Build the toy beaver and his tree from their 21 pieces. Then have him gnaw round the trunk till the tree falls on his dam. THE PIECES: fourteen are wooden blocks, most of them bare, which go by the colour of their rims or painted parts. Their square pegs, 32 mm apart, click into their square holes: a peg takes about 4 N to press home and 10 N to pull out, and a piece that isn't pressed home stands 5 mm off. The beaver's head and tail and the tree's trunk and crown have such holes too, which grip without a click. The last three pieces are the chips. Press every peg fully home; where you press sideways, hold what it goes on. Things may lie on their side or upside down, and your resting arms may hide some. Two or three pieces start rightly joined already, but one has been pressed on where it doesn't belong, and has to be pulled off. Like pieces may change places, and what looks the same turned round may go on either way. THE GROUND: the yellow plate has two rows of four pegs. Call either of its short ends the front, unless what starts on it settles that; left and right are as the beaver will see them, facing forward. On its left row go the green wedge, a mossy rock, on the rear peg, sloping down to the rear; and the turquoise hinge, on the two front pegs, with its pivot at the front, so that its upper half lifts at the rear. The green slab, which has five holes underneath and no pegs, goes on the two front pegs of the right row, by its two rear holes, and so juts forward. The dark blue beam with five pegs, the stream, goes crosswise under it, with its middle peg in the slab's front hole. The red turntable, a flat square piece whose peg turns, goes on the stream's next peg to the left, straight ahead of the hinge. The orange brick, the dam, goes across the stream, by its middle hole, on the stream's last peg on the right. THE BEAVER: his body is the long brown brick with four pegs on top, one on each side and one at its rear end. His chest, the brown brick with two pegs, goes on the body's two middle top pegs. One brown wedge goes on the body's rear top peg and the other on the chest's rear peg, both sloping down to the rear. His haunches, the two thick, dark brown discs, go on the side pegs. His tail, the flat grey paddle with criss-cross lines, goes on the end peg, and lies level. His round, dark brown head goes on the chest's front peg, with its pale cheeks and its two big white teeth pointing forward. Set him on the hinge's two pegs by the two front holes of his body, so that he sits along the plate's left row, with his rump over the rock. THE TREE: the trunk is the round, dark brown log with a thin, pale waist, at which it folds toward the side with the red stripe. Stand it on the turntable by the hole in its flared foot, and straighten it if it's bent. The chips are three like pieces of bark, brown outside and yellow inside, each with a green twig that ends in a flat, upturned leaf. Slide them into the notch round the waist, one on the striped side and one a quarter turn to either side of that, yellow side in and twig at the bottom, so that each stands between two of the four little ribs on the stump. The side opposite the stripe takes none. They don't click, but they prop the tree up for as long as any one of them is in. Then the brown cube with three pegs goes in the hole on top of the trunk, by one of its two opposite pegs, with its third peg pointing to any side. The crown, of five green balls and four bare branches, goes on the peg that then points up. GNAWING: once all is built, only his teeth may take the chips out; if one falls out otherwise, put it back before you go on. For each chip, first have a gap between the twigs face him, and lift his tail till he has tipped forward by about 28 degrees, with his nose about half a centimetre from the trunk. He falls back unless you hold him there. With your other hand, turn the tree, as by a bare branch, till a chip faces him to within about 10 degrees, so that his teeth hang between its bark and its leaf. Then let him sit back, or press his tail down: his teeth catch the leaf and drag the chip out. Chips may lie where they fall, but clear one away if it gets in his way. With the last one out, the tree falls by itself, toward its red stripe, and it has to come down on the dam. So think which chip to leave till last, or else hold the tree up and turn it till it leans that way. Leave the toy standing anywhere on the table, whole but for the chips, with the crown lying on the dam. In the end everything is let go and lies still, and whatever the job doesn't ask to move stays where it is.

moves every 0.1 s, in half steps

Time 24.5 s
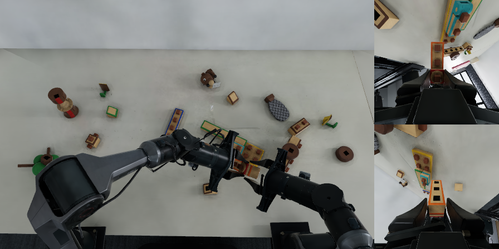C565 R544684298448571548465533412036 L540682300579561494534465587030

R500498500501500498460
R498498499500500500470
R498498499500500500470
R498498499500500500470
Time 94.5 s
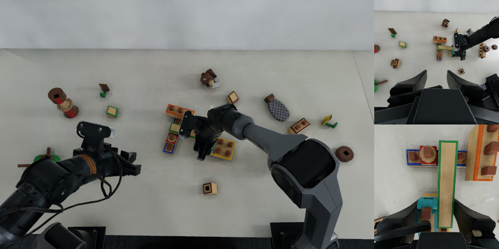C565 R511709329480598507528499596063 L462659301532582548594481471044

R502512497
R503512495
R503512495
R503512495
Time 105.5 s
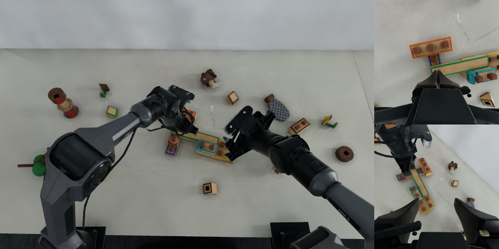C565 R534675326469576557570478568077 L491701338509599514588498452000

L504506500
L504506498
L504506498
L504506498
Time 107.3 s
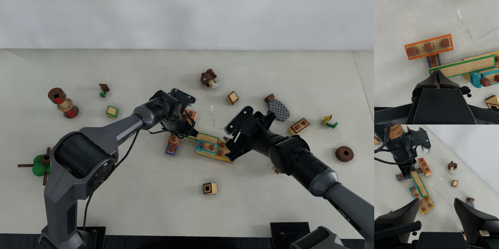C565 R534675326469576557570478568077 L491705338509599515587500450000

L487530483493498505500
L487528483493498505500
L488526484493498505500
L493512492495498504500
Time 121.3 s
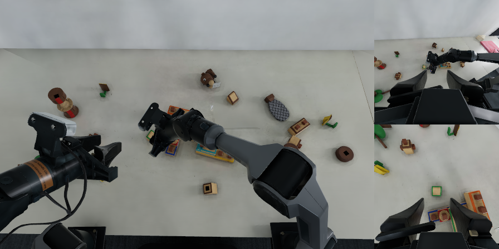C565 R476698330457587523548500588056 L462625296544565562589475462044

R478522510 L499496495
R486508508 L499496495
R492500507 L499496495
R493498505 L499496497
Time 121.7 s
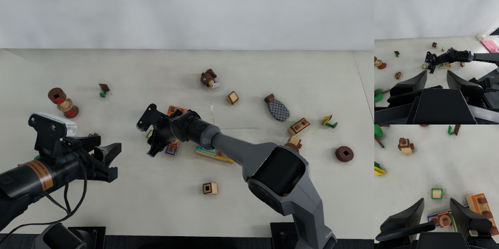C565 R474700331456587524548500588056 L462625296544565561589475462044

R495500504
R495500504
R496500502
hold
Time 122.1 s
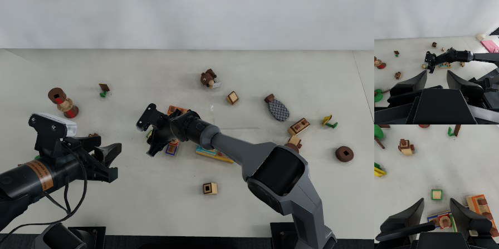C565 R474700331456586524548500588056 L462626295544565561589475462044

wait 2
R496512502
R492522502498502499500
R485532505
R483534506
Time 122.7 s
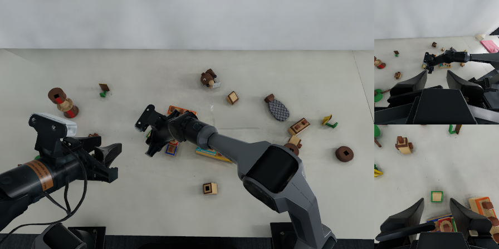C565 R472704332456586524548500588056 L462625295544565561589475462044

R483532509
R484528507
R487522506
R488516505
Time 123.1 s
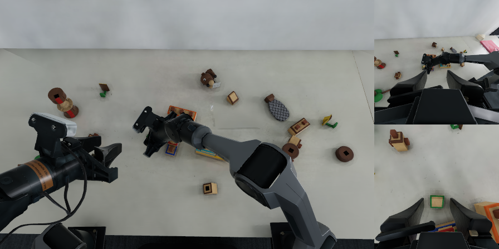C565 R470708333456587524548500588056 L462625295545565561589475462044

R494508503
R497502501
hold
hold
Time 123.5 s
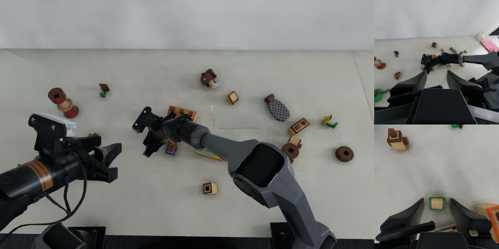C565 R469709334456587524548500588056 L462625295545565561589475462044

R498500499500500500460
R498500499500500500460
R500500500500500500460
R501500498500502500470
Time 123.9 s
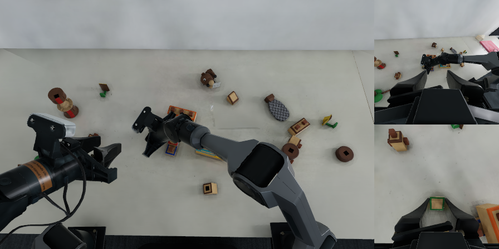C565 R469709334456586524548500588030 L462625295545565562589475462044

R500500500500500500470
R500500500500500500470
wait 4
R500482500
R500462500
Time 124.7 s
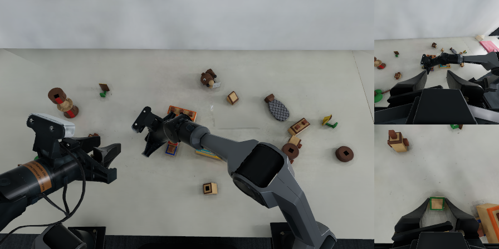C565 R469709334456586524549500587030 L462625295545565562589474462044

R515428502
R532398505501502498490
R572384507500498496490
R613384512501498491490
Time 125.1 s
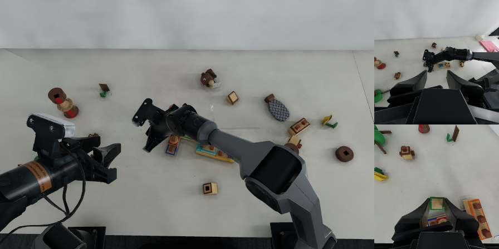C565 R474694334456586524548499588030 L462625295545565562589474462044

R649408502500494488490
R667432486496490486490
R673462464494486487490
R672478449492482491490
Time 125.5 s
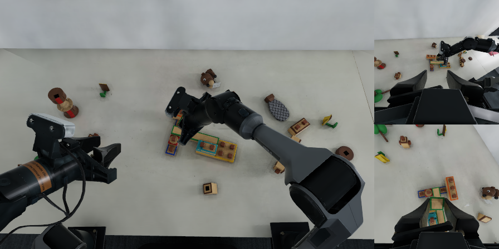C565 R500682333460589523543497590030 L462625295545565562589474462044

R664502431493478496490
R656520417494474503490
R628548419495474509490
R601568424497476512490
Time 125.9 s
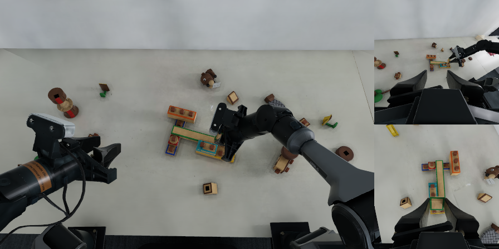C565 R525686321456589514531500595030 L462625295545565562589474462044

R563580451500482512490
R538582478501490510490
R521564496503496506490
R514554499
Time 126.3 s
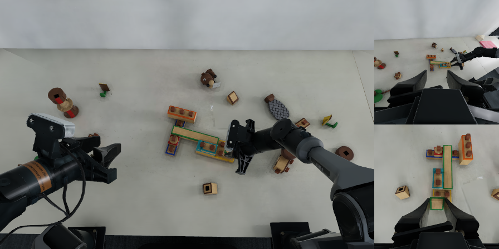C565 R531697318451586513525500597030 L462625295545565562589474462044

R509534496
R506518494
R505510491
R505508491
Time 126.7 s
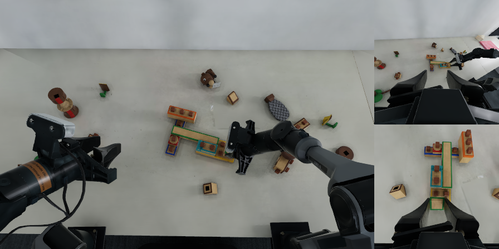C565 R532700319451586514525498597030 L462625295545565562589474462044

R503508490495502501490
R503508490493502500490
R503506490
R501504494
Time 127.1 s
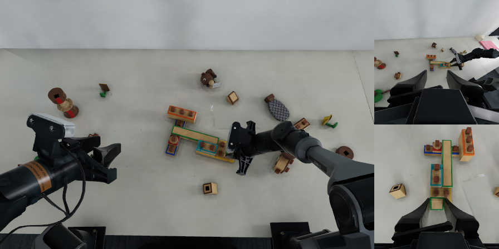C565 R533700318451586514526499597030 L462625295545565562589474462044

R500502493
R500502493
R499500495
hold
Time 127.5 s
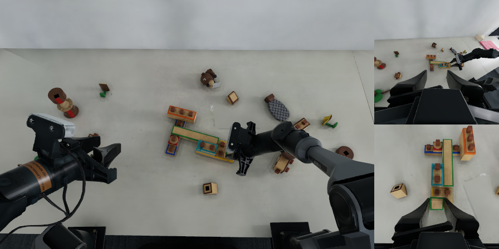C565 R533701318451586512526501597030 L462625295545565562589474462044

hold
hold
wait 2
R503504499501500498490
R505506499500500496490
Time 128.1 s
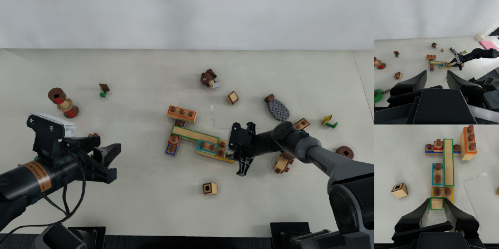C565 R533701317451586512526501597030 L462625295545565562589474462044

R505508499
R504508500
R503508502
R502504504
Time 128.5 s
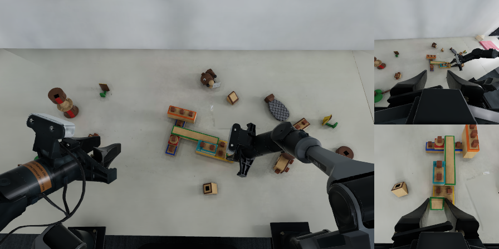C565 R533702317452587511525502597030 L462625295545565562589474462044

R502502504
R502502504
R501502505
R501502505
hold
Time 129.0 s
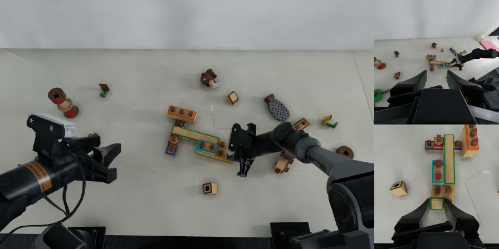C565 R534702317453587511526501597031 L462625295545565562589474462044

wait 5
R498500499
hold
R498502499
R500504500
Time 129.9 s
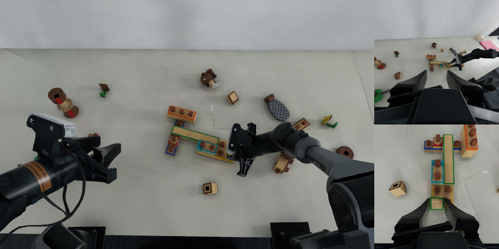C565 R534702317453587512526501596031 L462625295545565562589474462044

R500506500
R500508500
R500508500
R501510498
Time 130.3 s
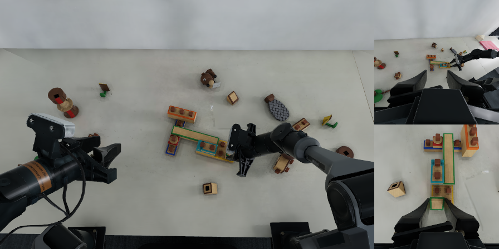C565 R533703317452587512526501596031 L462625295545565562589474462044

R499510497
R499508497
R499504497
hold
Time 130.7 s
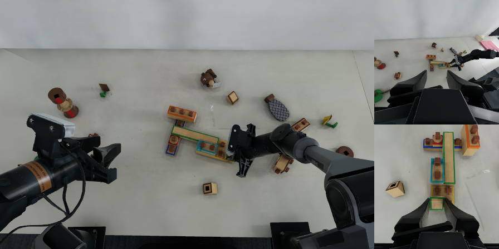C565 R534704317453587513527500596031 L462625295545565562589474462044

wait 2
R501508494498500499490
R503512490497498498490
R504514489
R505518487495498497490
R505518487
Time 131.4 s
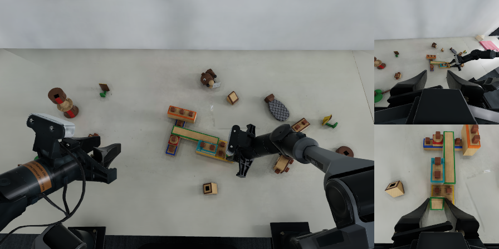C565 R533705317453587513526500596031 L462625295545565562589474462044

R507518488497500498490
R505518487
R505518487495500497490
R505518487493500496490
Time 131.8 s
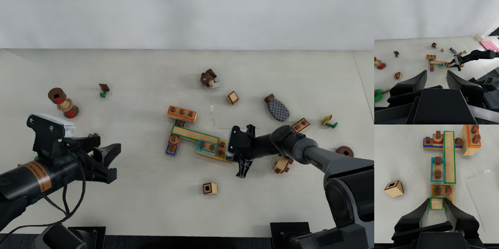C565 R533705317452587513526499597031 L462625295545565562589474462044

R505516487493500496490
R501510494497500498490
R500504500
R500504500498500499490
R499502502
hold
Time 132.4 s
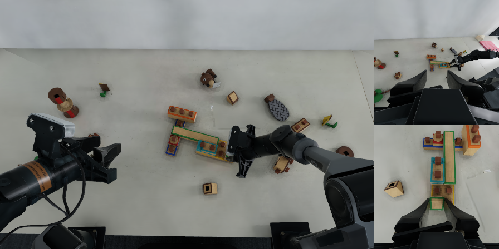C565 R533705317453587513526500597031 L462625295545565562589474462044

hold
hold
hold
hold
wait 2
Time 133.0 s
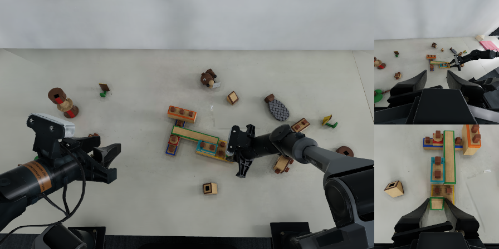C565 R533705317453587513526500596031 L462625295545565562589474462044

hold
hold
hold
R500502500500500500526
R500502500500500500526
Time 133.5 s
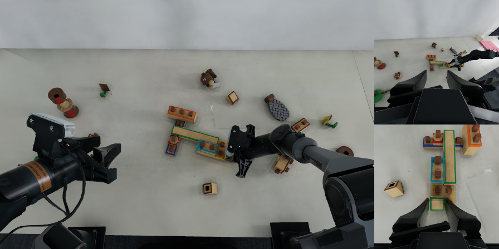C565 R533706317453587512526501597043 L462625295545565562589474462044

R510482499500500500521
R521456500
R514432471502490497500
R504416445501482494500
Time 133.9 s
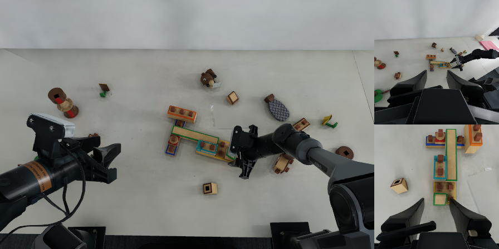C565 R536701314455589510524501597055 L462625295545565562589474462044

R467436405500466488500
R436464375499452486500
R427498377500454488500
R436520394501462491500
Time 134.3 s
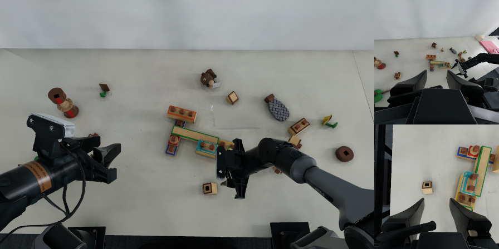C565 R526697296461592498500502600055 L462625295545565562589474462044

R457528438502478497500
R472530477504490500500
R486520496
R493508500
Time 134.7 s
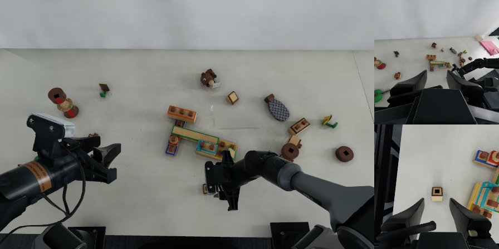C565 R521702291463593496493502600055 L462625295545565562589474462044

hold
hold
hold
hold
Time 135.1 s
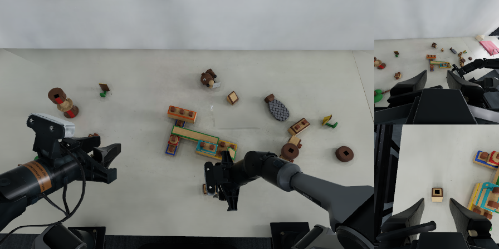C565 R521702291462593496492501600055 L462625295545565562589474462044

hold
hold
hold
hold
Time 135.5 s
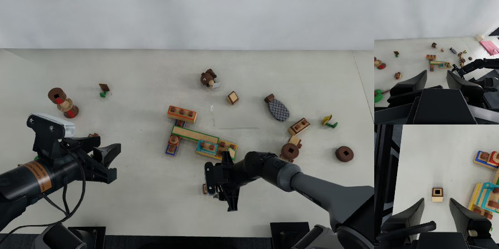C565 R521702291462593496492501600055 L462625295545565562589474462044

hold
hold
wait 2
R496512500
R490522501
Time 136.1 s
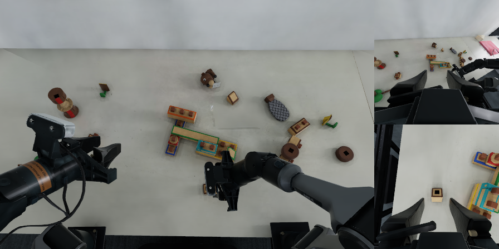C565 R520702291461592497493500600055 L462625295545565562589474462044

R488532500
R485542498
R488542497
R489538496
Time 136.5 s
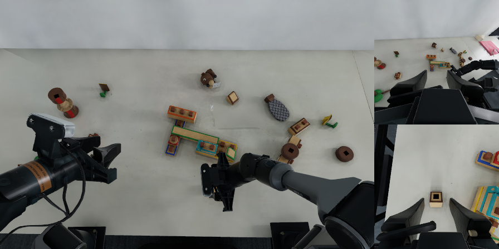C565 R518706291461592497493500600055 L462625295545565562589474462044

R490532497
R493528496
R498520496
R500514496
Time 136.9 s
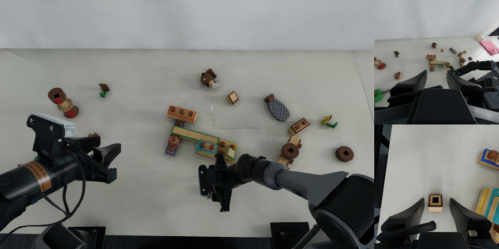C565 R517710292461592498493499600055 L462625295545565562589474462044

R501510494
R501508494
R501508494
R502506497
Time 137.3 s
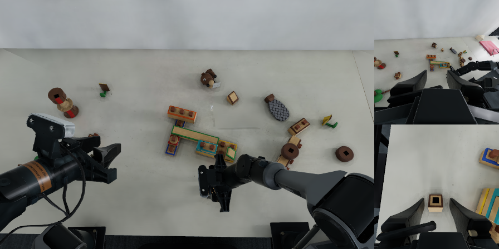C565 R517711292461592498493499600055 L462625295545565562589474462044

R502504497
hold
hold
R501500498500500500460
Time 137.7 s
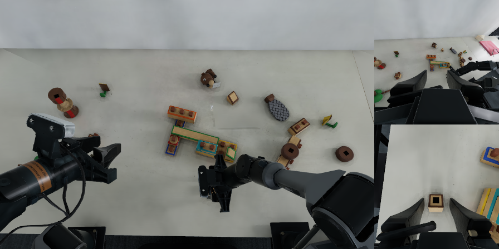C565 R517711291462592497493500600048 L462625295545565562589474462044

R501500498500500500460
R500500500500500500460
R500500500500500500470
R500500500500500500470
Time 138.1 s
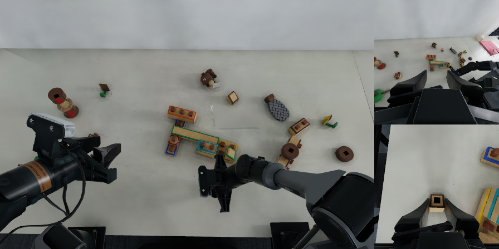C565 R517711291462592497493500600031 L462625295545565562589474462044

R500500500500500500470
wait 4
R498484499 L500500500500500500511
R498468499 L500500500500500500511
R502448497492516502490 L500500500500500500506
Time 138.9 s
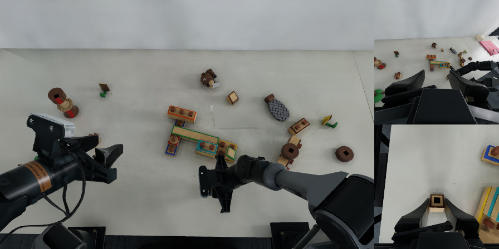C565 R518709291463593497494501600031 L462625295545565562589474462055

R504432498485532503490
R502440492467560504490 L507518500493502500500
R504452489453582505490 L516536500485504503500
R499462486445594508490 L534572497467512504500
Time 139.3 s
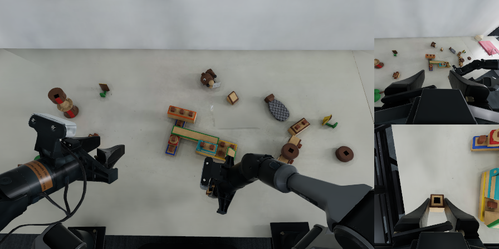C565 R519702288461592492526520594031 L463626295546566559588472462055

R494466483440598507490 L549608496453516505500
R489468482438598508490 L566642485432522498500
R489470480433598508490 L578660476418524490500
R486468480432598509490 L589654470409520470500
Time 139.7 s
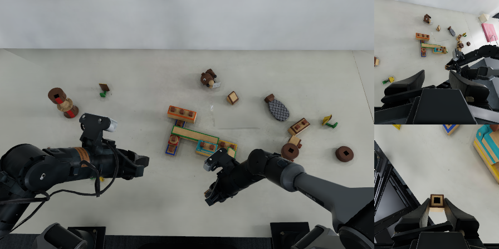C565 R518699284452587485569547555031 L474648294553581526583456466055

R482466483431596508490 L593642471404514454500
R479464488431594508490 L591612486412500440500
R479464492428594509490 L590586501421488434500
R477460496425592510490 L586560503445484447500
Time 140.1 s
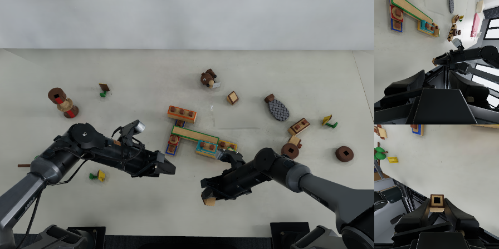C565 R515695282441579481581558492031 L489667293576564489565424498055

R477458500424590512490 L582548501466488462500
R475456507423588513490 L566538497483494481500
R475454511422588515490 L549534491492498491500
R477452517418586518490 L527524490
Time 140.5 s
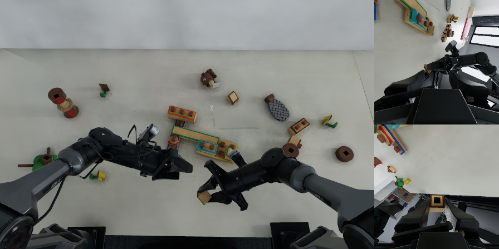C565 R512690283428568483558544432031 L499672293584553487554416509055

R478450522417584519490 L511518488
R480450527421578521490 L503512490
R483450529423574522490 L502510489
R486456529432564521490 L500510488
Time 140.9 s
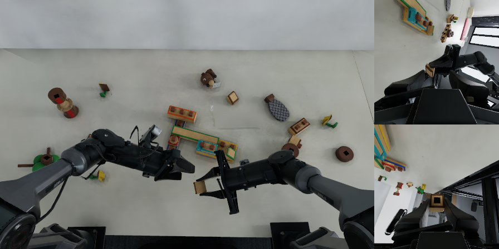C565 R509684287417555491518510402031 L500673293584553487554416509055

R489460528442554520490 L500510488
R493466524458538517490 L501510491
R496470519470528515490 L500506496
R497476510482516511490
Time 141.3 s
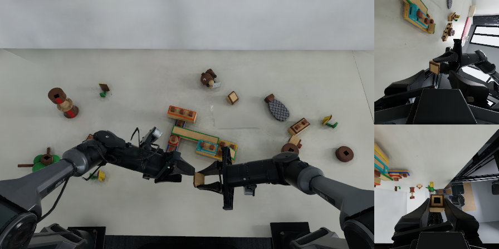C565 R508681290413549497496488401031 L500674292584553486554417509055

R497482505491508508490
R498484503496504507490
R498484503499502506490
R498484503499502506490
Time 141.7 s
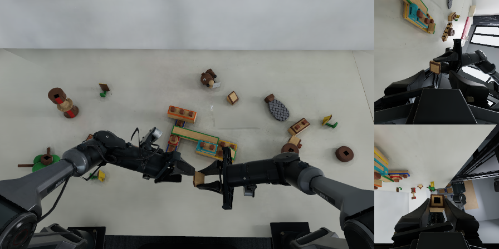C565 R508681290412548498495485401031 L500674292584553486554417509055

R498484503499502506490
R498486503
R498490503
R499494502
